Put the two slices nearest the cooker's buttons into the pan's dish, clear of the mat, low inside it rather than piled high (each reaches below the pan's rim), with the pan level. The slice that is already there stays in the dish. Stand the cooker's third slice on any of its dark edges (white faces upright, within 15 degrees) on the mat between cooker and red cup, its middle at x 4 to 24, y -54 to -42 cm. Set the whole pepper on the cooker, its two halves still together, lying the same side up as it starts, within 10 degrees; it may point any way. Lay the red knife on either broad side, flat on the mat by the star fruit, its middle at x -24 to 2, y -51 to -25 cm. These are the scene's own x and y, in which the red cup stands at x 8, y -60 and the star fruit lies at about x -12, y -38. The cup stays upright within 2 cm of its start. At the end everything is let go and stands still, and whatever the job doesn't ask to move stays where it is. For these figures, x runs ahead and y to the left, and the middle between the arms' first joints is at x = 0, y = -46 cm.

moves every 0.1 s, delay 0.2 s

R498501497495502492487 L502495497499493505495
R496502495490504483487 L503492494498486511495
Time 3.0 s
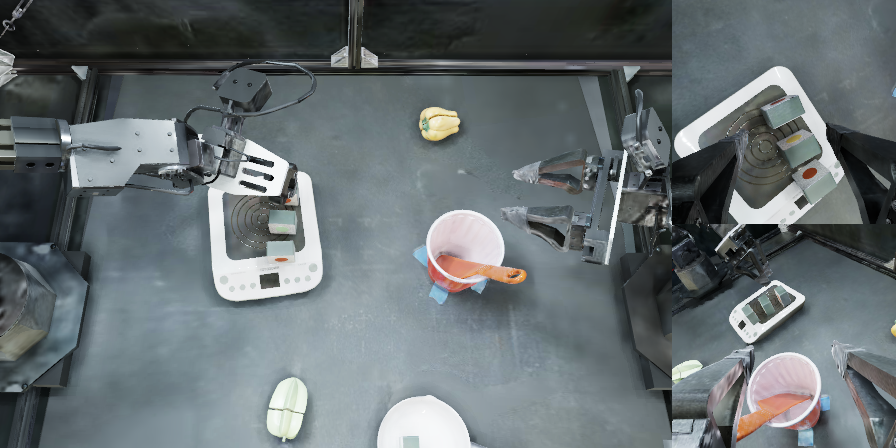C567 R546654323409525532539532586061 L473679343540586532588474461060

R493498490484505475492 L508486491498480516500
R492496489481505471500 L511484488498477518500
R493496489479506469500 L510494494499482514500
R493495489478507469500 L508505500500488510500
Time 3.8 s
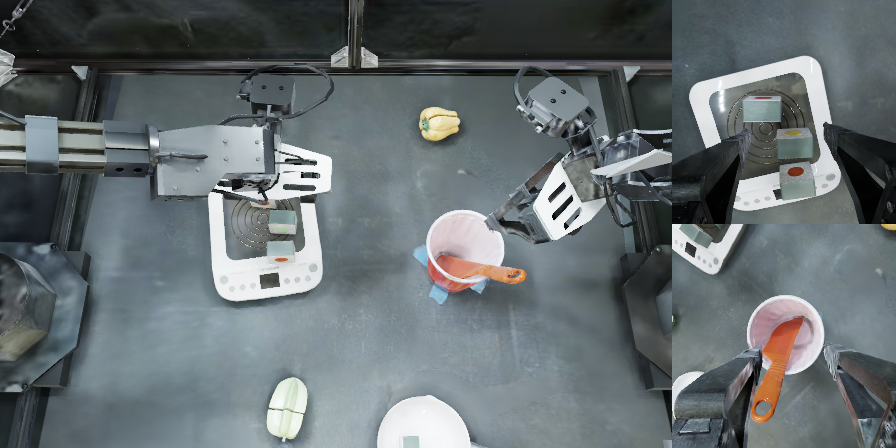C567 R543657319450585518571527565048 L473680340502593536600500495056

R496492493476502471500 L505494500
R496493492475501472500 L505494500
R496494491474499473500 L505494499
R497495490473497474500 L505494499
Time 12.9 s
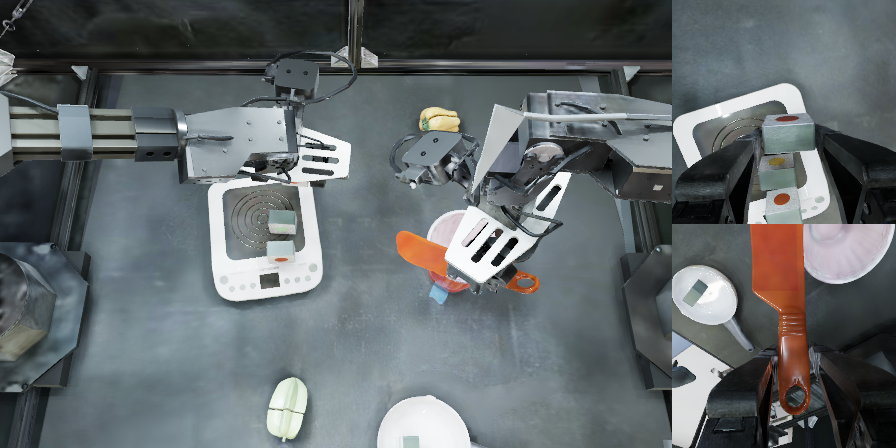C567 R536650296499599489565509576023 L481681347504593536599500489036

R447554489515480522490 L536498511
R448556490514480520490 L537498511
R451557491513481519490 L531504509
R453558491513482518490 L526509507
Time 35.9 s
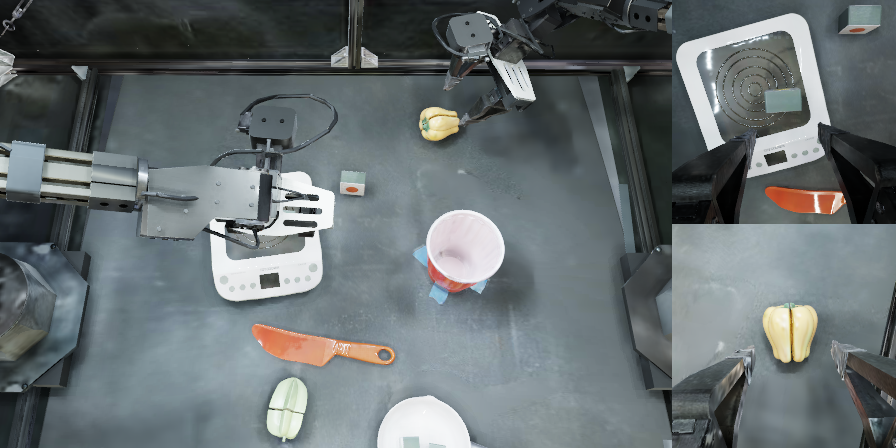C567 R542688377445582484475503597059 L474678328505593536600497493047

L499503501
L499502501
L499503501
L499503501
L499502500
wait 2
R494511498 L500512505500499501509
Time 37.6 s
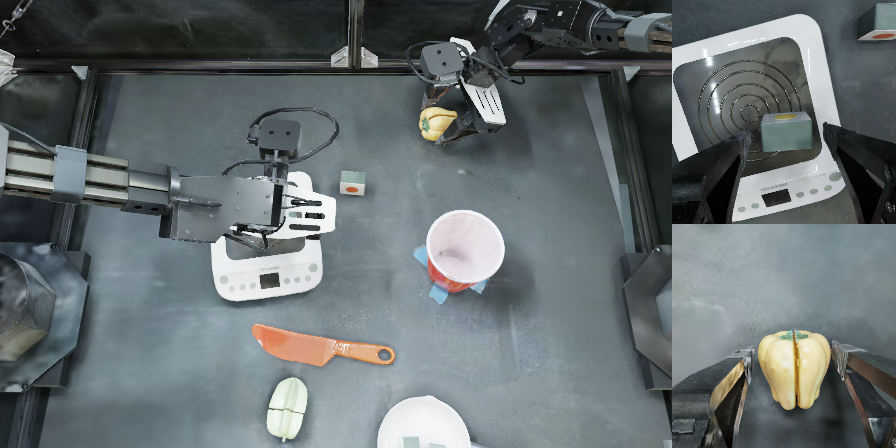C567 R534699376445582484475502597059 L475691333504593537600498494055

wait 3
R501500499500500500494 L499501501500499500494
R501501499500500499494 L500500501500499500494
R501500499499500499488 L500500501500500500488
R501500499500500500488 L500500500500500500488
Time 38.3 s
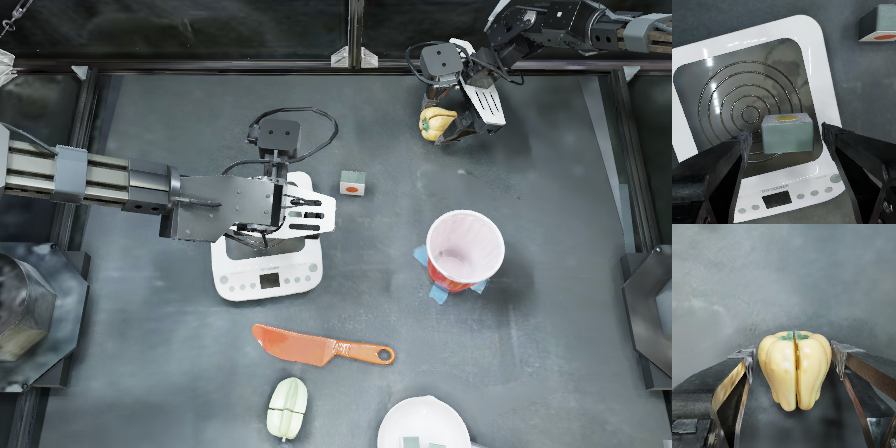C567 R534700375445582484475502597056 L474692333504593537600498494051

R501500499500500500488 L500500501500500500488
R500500500500500500488 L500500500500500500488
R501500499500500500494 L500500500500500500488
R501500499500500500494 L500500500500500500488
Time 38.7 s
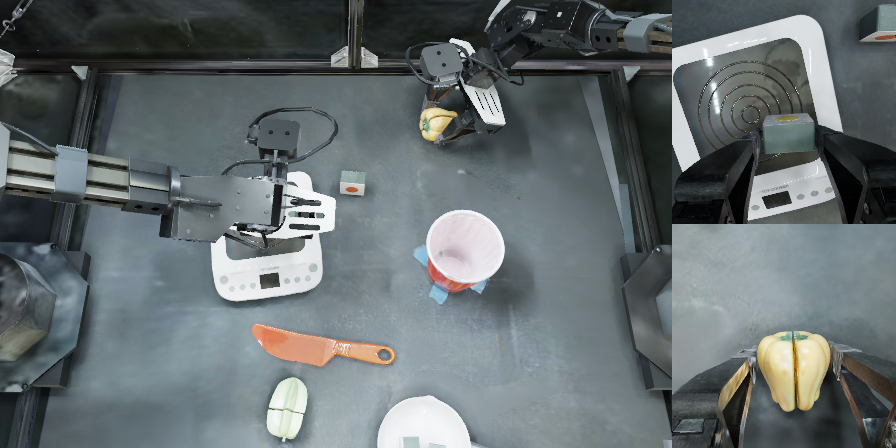C567 R534700375445582484475502597052 L474692333504593537600498494037

R501500499499500500494 L500500500500500500494
R501500499499500499504 L500500501500500500494
R500480499 L502481499500501500494
R499461500 L503462497500501500504
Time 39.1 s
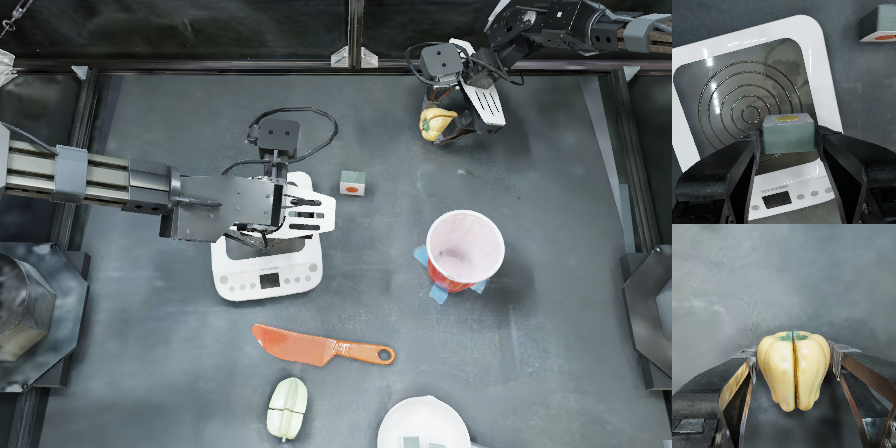C567 R534700375445582484474502597052 L474692333504593537600498494036

R485444494502501501500 L519454479500504496500
R470437486503501502500 L535456460500508493500
R453450473503502502500 L547470441500513492500
R444462465503502502500 L551481434500514492500
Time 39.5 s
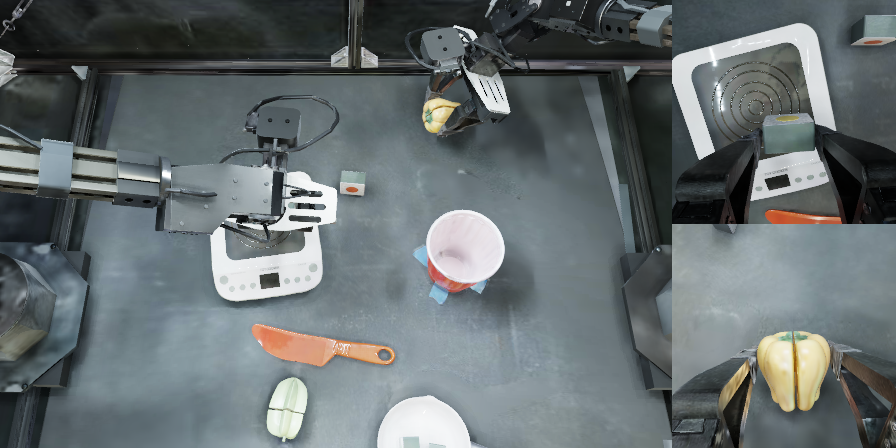C567 R533690373446583483477505597052 L476683331503593537600499494036

R440472461503502502500 L550491433499514493500
R438475462503503502500 L550492434499513492500
R438477462503503502500 L551491433499513492500
R438481462503503502500 L551491433500513492500
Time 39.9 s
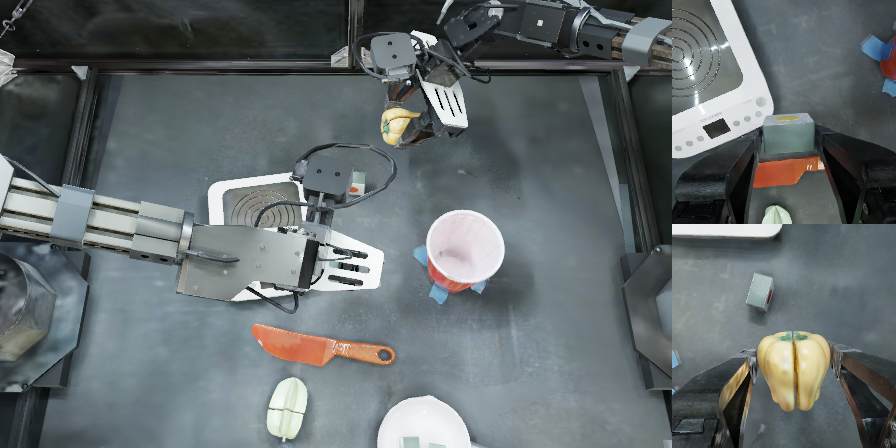C567 R514680360446583485480505598052 L492679311516592535597492478036

R439488460502503501500 L550491432500513492500
R439491461502504502500 L550490432500513492500
R439492460502504502500 L549491433499513492500
R438493460502504502500 L548491433499513492500
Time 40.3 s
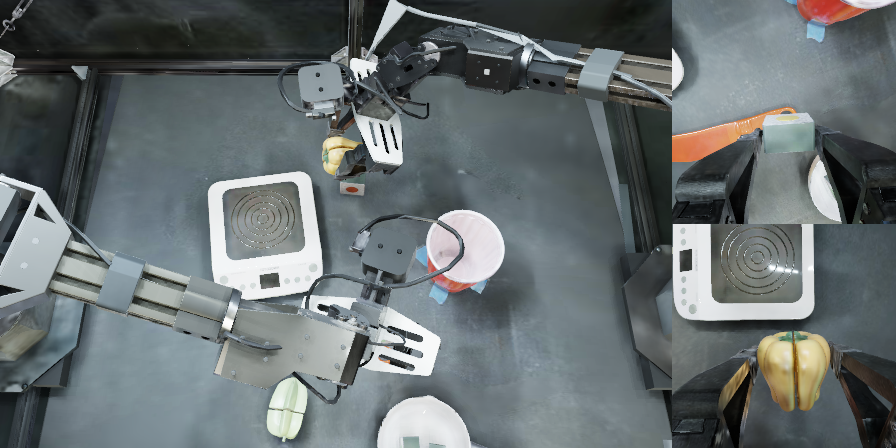C567 R494676346446583489485504599052 L509679290527591532592485465036

R454505471502502502500 L534502450500510497500
R469516482502501502500 L522513466501507501500
R484512497502501502500 L511508482500504501500
R491501505502502503500 L507498490
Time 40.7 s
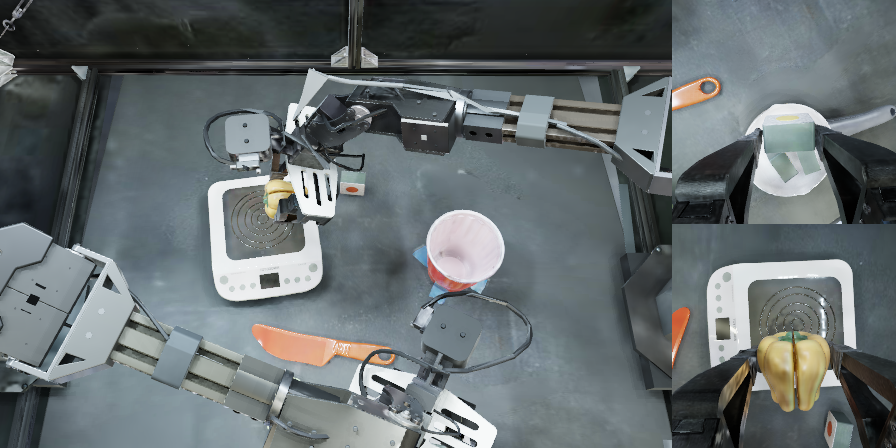C567 R476679332446584491488503599052 L523682271534589529587482454036

R494491505501501503500 L504490493499502497500
R495491505501501503500 L504488494499502497500
R496491505 L504489494499502497500
R496491505 L503489494499502498500
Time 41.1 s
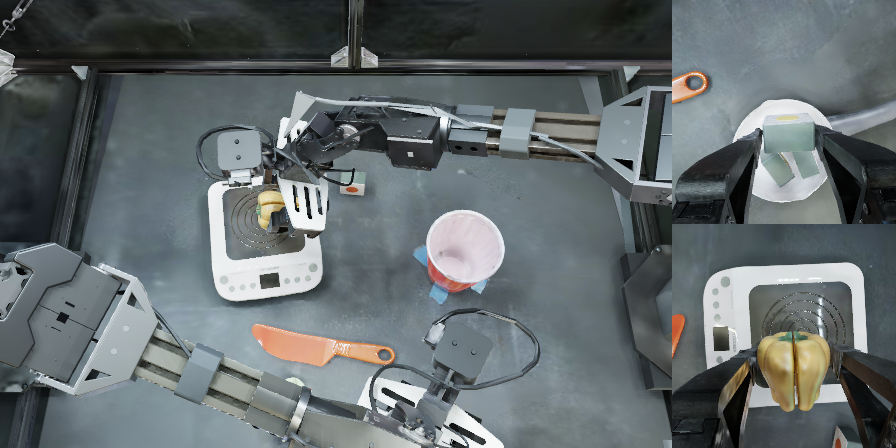C567 R474682331446584492488503599052 L524685270533590529587484453036

R496492505 L503489494499502498500
R496492505 L503488494499502498500
R496492505 L503488494499502497500
R497492505 L504488494499502497500
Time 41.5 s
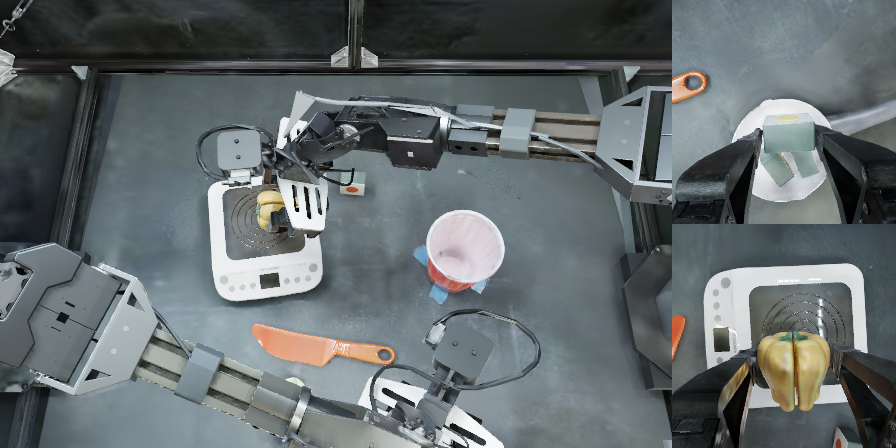C567 R474682331445583492489503599052 L524685269533590528586484452036

R496492505 L503489495500502497500
R497492504 L503489495
R497492504 L502489495
R497492504 L502490494
R497492504 L502490494
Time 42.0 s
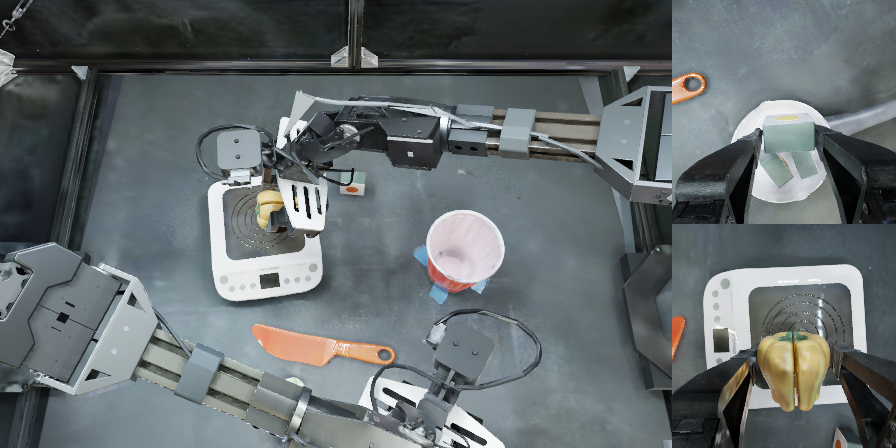C567 R474682331445583492489502599052 L525685269533590529586483452036

R497492504 L502490494
R497493504 L501490494
R497493503 L501490494
R498493503 L501490495
R498494502 L501490495
R498494502 L501490495
R498494503 L501490496
R498494503 L501490496
R498494502 L501490497
R498494503 L501490497
R498494503 L501490497
R498494503 L501490497
R498494503 L501491497
R498494503 L501491497
R498494502 L501493498
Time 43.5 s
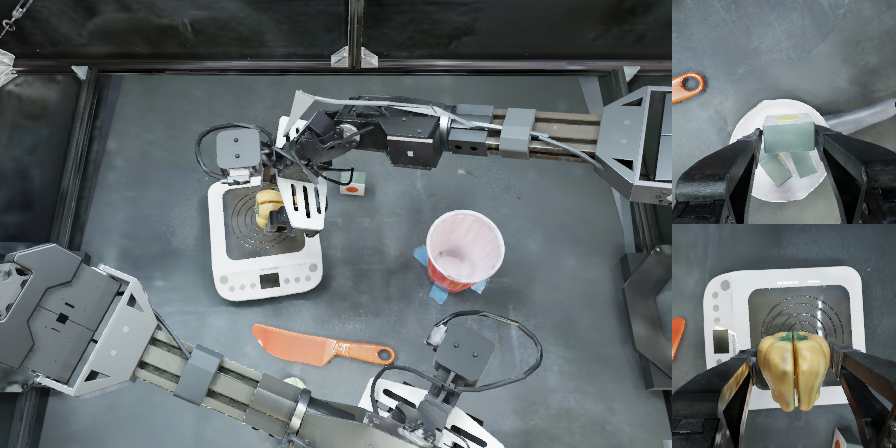C567 R473682331445583492489502599052 L525685269534590528586483452036

R499495502 L501495499
R500496502 L501497499
R500497501 L501497500
R500497501 L501497499
